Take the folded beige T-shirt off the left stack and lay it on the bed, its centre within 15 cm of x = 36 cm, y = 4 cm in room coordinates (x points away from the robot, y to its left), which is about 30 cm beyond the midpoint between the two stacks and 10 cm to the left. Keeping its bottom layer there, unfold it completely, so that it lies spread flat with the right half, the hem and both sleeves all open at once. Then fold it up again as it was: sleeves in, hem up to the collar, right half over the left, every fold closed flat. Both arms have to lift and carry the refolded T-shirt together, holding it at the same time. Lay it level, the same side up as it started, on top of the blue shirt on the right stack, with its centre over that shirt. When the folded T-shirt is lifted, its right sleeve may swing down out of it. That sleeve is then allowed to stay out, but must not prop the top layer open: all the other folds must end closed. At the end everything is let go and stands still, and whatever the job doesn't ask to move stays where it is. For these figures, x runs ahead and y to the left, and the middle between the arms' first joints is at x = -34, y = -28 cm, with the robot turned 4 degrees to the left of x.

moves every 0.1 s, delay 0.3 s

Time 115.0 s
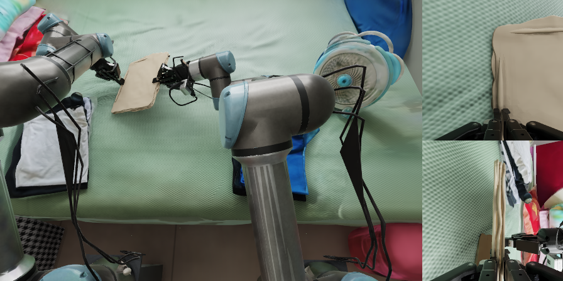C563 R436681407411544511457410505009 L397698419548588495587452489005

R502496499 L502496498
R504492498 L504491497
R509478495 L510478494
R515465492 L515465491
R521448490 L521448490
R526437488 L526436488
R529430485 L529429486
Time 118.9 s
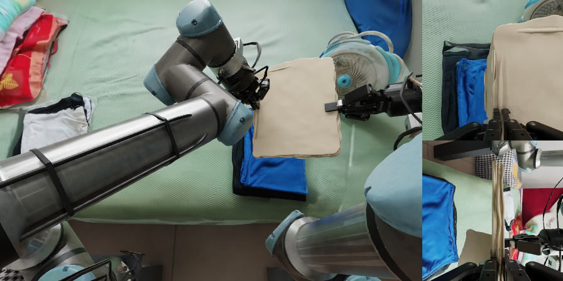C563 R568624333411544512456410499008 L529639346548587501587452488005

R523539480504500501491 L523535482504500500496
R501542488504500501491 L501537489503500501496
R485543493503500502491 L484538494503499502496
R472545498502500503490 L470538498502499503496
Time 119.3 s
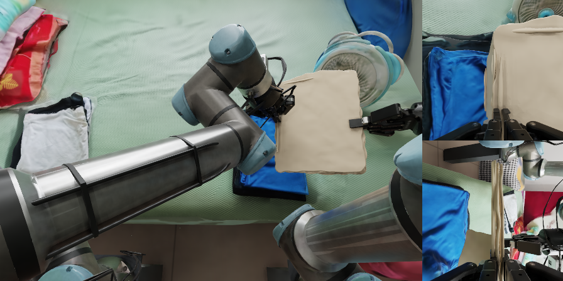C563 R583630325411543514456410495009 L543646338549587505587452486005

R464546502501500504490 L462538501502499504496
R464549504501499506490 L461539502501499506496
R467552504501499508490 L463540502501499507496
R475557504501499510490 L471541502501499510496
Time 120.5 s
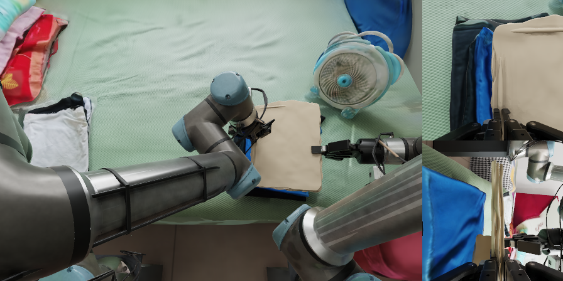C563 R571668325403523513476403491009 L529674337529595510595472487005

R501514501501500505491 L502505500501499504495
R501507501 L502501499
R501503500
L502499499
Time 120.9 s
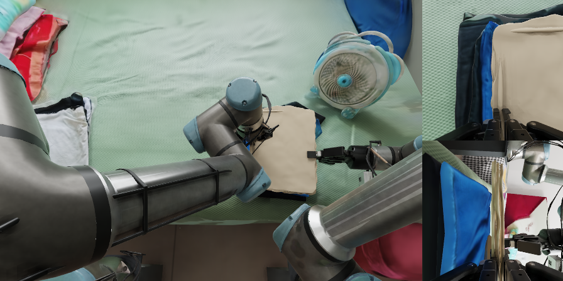C563 R571676325402514512485402489009 L528678337520597511598482488006

L502498500
L502498500
L501498500
hold
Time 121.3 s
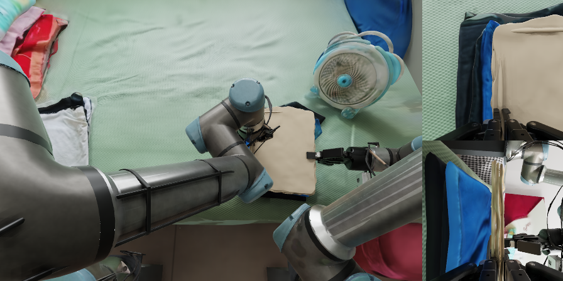C563 R571677325401512512486402489009 L528678337519598511598482488005

R500498500500500500514
R500496500500500500508
R506495499500500500512
R513495498500500500512
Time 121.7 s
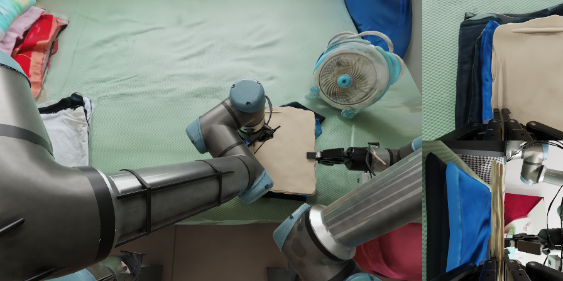C563 R571677325401512512486402489009 L529678337519598511598482489005

R523495497500500499505
R531495497
R535489496 L500501500500500503496
R536483496 L500502500500500506496
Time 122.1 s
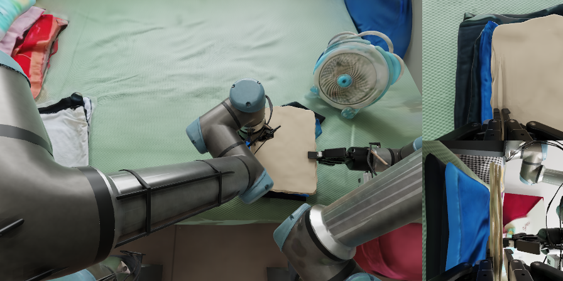C563 R573676325401512512487402489020 L529678337519597512598482489005

R535469496 L500503500500500508496
R533456496 L501504500501499509496
R532446496500500500507 L501505500501499507514
R530439496500500500507 L501504500501499505510
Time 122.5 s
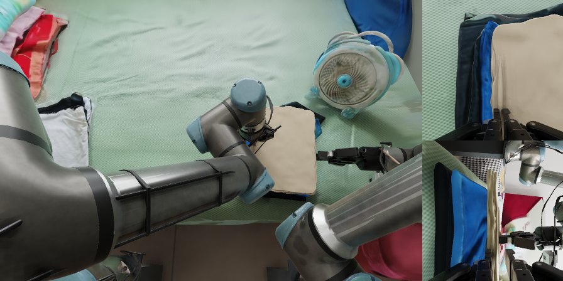C563 R581673324402513512486402489021 L529678337517598512598484488005

R525445496500500500508 L500496499500500503519
R520453497500500500508 L499489498500500502519
R514468497 L496476497500500501510
R508480498 L494463497500500501510
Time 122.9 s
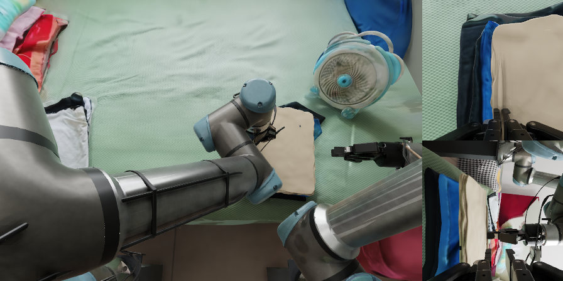C563 R589661324401512512486402489028 L529678337512599512599490489015

R505489499 L488452499500500500505
R502494499 L482445501
R501496500 L475440504500500500505
R501497500 L470437506
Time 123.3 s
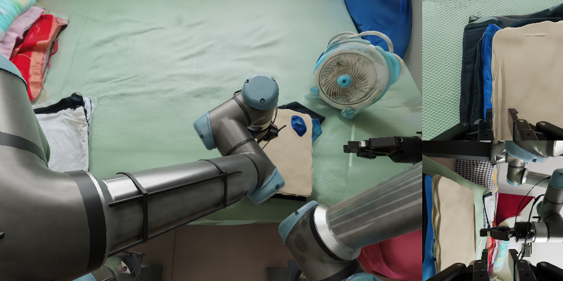C563 R592654323401512512487401489029 L528674336511599512599491489024

R500498500 L472445506
L475454506
L482469504
L489481503
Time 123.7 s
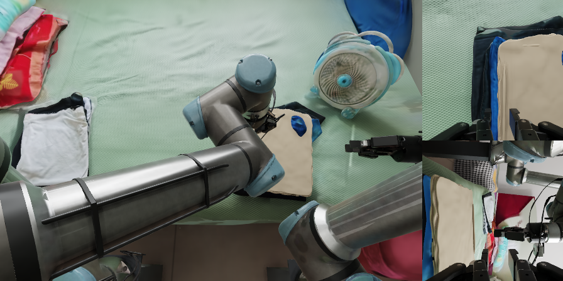C563 R592653323401512512486402489029 L522658337511599512599490489029

L494490502
L497495501
L498498501
hold
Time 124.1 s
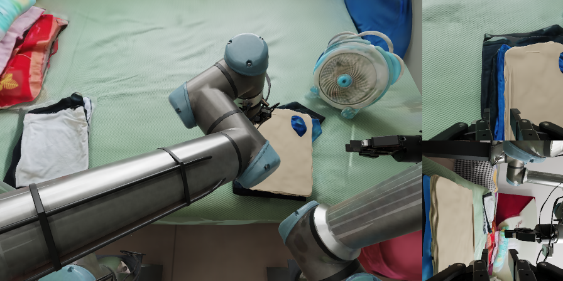C563 R592653323402512512486402489029 L518651338511599512599490489029

hold
hold
hold
hold
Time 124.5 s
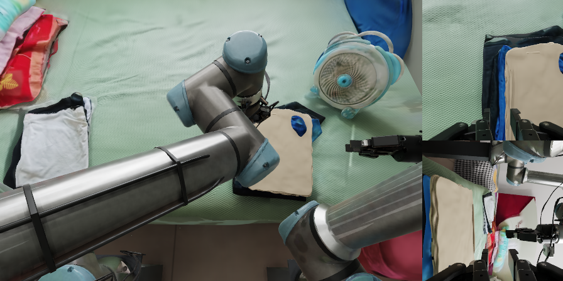C563 R592653323402513512486402489029 L518650338511599512599491489029

hold
hold
hold
hold
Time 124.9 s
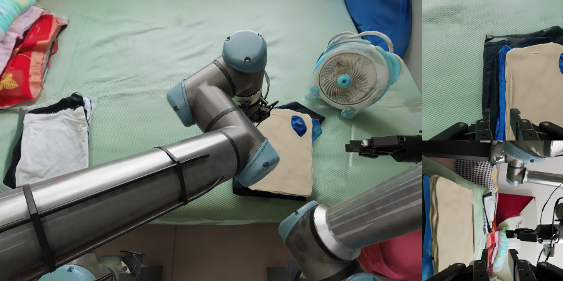C563 R592653323402513512486402489029 L518650338511599512599491489029

hold
hold
hold
hold
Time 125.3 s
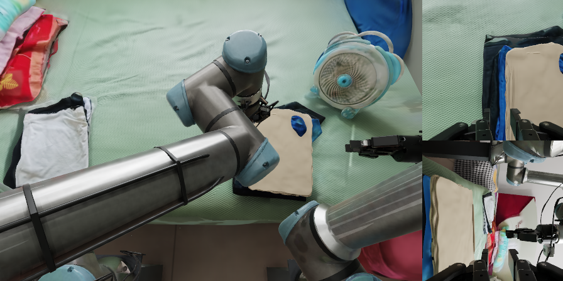C563 R592653323402512512486402489029 L518650338511599512599491489029

hold
hold
hold
hold
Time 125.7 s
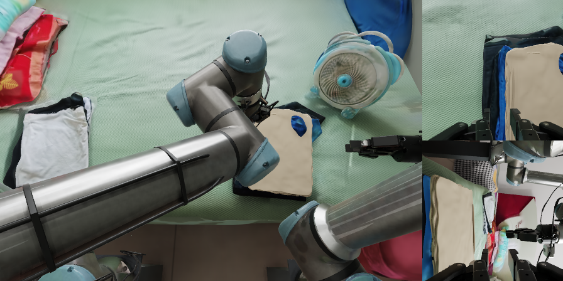C563 R592653323402512512486402489029 L518650338511599512599490489029

done
